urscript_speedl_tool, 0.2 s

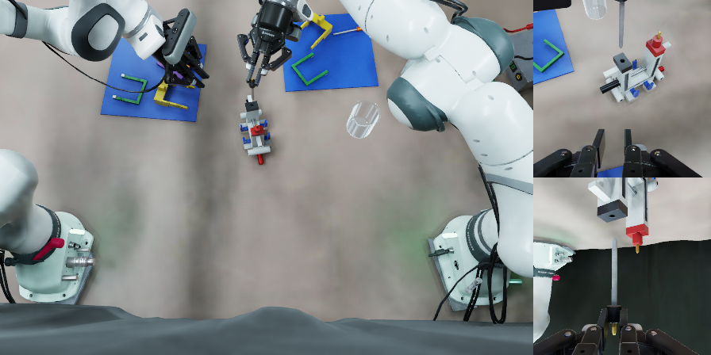R -22 899 511, -32 28 -90, 94 0 -34, 15. L -155 979 552, 53 83 -19, -32 -2 -95, 24. Camera 1146, 1 96 29, 100 -1 0

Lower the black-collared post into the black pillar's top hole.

speedl(in_tool([0.024, -0.003, 0.008, 0.00, 0.00, 0.00]), a=5) # right
rq_move(255) # right
speedl(in_tool([0.000, 0.000, 0.000, 0.00, 0.00, 0.00]), a=5) # left
rq_move(186) # left
